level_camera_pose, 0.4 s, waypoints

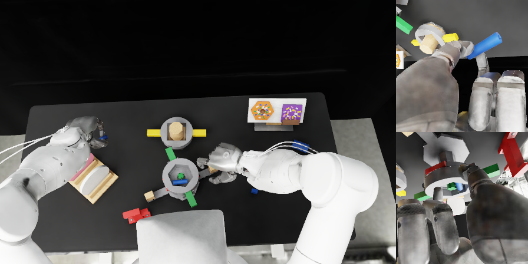R 16 1111 354, -35 94 1, 58 23 -78, 38, tips -58 -67 199, -53 -114 198, -30 -76 98, -10 -80 91, 9 -86 81. L -332 1062 459, 21 98 4, -44 6 90, 10, tips -41 86 188, -42 104 189, -25 80 97, -5 82 92, 13 87 82. Camera 1240, -1 91 41, 100 2 0
R504778338465594501558523422038t500500500i500500500m500500500r500500500l500500500 L417765365521598504456506590010t500500500i500500500m500500500r500500500l500500500

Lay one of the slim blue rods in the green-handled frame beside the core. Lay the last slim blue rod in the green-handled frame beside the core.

R531791333488599501587511452041t500499500i500501500 L417765365521598504456506590000
